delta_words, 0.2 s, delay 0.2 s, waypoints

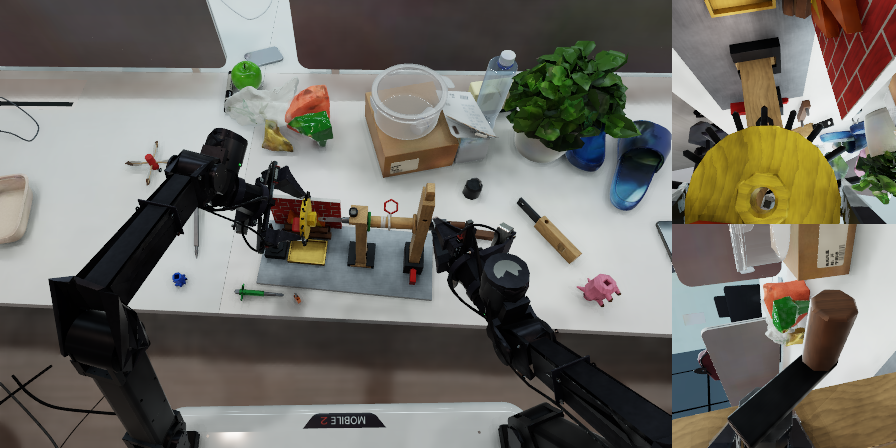R 150 690 365, -39 23 89, -2 97 -25, 22. L -93 692 394, 72 69 4, 10 -16 98, 76. Camera 863, -4 88 48, 100 4 0

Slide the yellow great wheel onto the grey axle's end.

R right 0 tipaway 0 close 21 L right 13 up 4 near 1 tipaway 1 close 41
